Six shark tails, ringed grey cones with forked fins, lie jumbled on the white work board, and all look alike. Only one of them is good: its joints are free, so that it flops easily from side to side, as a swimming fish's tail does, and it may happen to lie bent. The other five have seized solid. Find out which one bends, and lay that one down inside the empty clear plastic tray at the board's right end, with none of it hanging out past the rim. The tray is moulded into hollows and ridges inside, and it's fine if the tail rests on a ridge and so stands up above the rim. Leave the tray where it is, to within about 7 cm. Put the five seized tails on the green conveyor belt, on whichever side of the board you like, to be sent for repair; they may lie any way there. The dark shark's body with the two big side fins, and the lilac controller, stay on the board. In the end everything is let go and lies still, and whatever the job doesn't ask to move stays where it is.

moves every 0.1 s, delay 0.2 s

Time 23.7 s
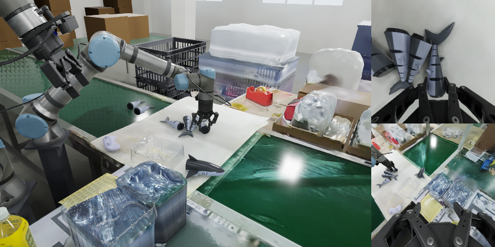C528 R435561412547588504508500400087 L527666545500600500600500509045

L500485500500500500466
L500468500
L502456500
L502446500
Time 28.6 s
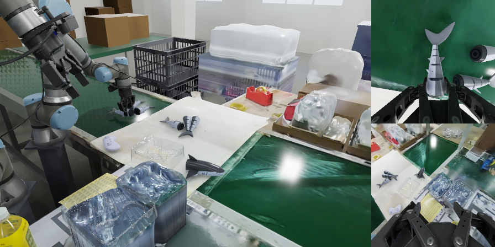C528 R435561412547588504508500400087 L418665590502600502541497591045

L500506500500500501517
L500504500500500501517
L500501500500500500517
L500500500500500500512
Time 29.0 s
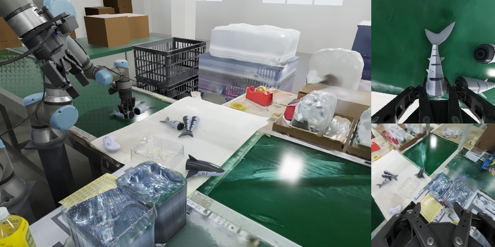C528 R435561412547588504508500400087 L418668590501600502541497591056

L500491500
L500482500
L505468498500502500500
L509461496500503500500
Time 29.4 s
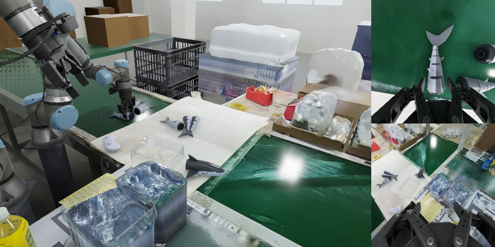C528 R435561412547588504508500400087 L418665590501600502541498591062

L518460493500506500500
L522465491500507500500
L517480493500506500500
L507492497
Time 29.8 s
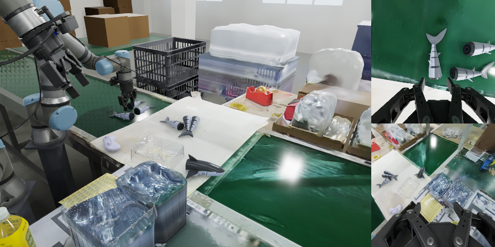C528 R435561412547588504508500400087 L423652587501600502547498588062

hold
hold
hold
hold
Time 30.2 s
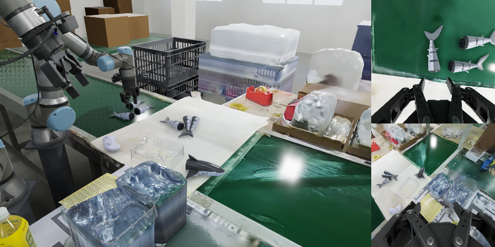C528 R435561412547588504508500400087 L425650587501600502549498587062

L508499499
L532498497499503500500
L565497490499505500500
L594498478499508500500
L611502462499509501500
L615506447499509501500
